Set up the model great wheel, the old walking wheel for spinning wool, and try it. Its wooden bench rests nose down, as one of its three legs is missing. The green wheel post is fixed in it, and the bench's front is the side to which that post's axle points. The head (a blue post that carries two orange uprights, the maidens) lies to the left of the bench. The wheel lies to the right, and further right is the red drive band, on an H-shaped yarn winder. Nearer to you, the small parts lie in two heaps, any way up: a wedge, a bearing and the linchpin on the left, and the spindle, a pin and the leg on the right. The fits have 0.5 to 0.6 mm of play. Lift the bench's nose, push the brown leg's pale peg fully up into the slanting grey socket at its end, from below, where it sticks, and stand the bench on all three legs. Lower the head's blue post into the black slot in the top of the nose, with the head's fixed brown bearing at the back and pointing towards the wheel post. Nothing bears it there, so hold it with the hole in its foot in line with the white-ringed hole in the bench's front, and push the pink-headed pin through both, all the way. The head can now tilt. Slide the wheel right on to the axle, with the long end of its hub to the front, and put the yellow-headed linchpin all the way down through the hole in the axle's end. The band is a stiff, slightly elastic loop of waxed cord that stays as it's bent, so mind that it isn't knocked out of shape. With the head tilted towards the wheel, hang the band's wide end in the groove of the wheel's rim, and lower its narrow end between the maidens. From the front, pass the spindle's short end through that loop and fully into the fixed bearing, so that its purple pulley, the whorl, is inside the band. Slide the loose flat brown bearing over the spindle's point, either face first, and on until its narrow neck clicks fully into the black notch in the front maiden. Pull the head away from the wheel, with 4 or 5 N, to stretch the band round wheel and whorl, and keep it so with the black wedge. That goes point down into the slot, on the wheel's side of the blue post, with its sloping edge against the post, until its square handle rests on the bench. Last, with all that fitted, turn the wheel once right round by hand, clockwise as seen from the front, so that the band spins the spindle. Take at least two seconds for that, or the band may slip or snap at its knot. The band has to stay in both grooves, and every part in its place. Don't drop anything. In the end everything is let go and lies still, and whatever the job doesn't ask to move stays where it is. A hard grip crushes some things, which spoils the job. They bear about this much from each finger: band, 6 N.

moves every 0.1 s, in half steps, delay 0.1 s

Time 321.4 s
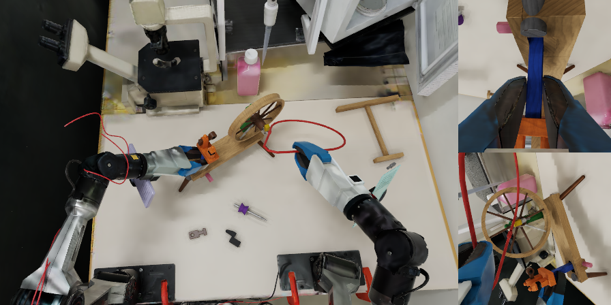C571 R536677308468555577487578438002 L480713316558577528451506587015

R470492517499492508500
R490498516498500507500
R499498511
R500498510
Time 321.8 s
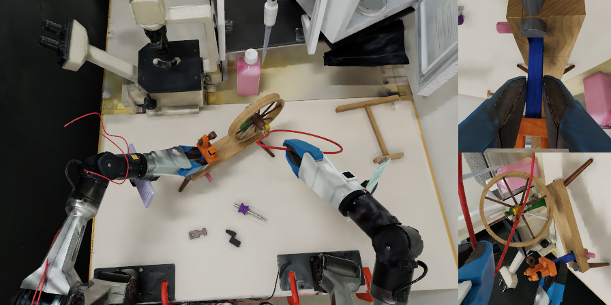C571 R531676310462553575488578439002 L480713316558577528451506587015

R501500507
R501500507
R499500506
hold
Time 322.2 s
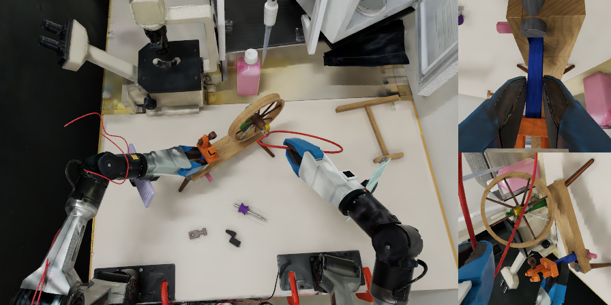C571 R531676310462553576487578439002 L480713316558577528451506587015

hold
hold
hold
hold
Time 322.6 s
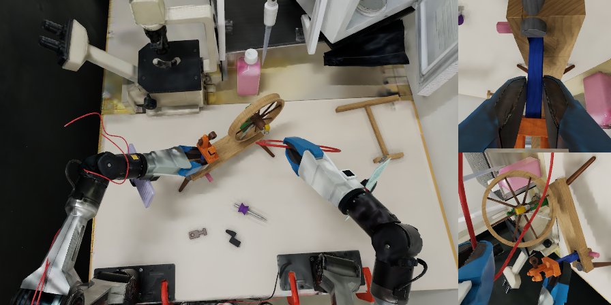C571 R531676311462553576486578439002 L480713316558577528451506587015

hold
hold
hold
hold
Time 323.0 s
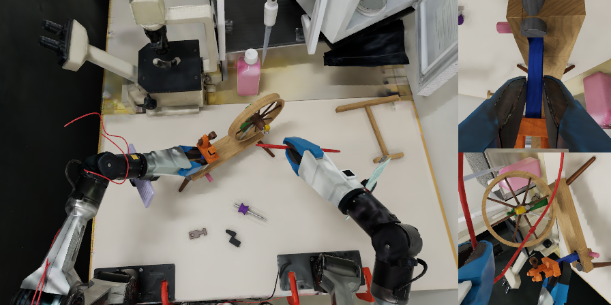C571 R531676311462553576486578439002 L480713316558577528451506587015

hold
hold
hold
hold
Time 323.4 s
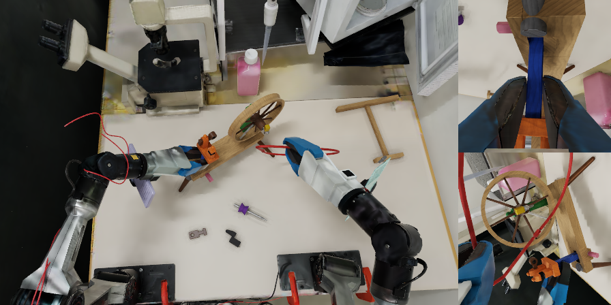C571 R531676311462553576486578439002 L480713316558577528451506587015

hold
hold
hold
hold
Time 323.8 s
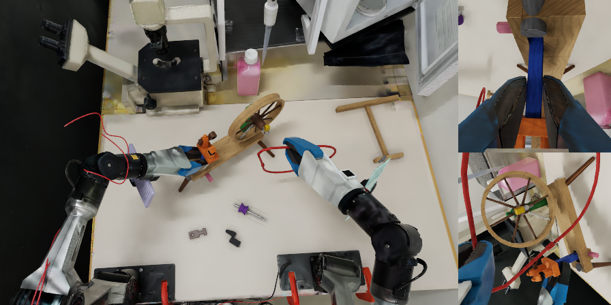C571 R531676311462553576486578439002 L480713316558577528451506587015

hold
hold
hold
hold
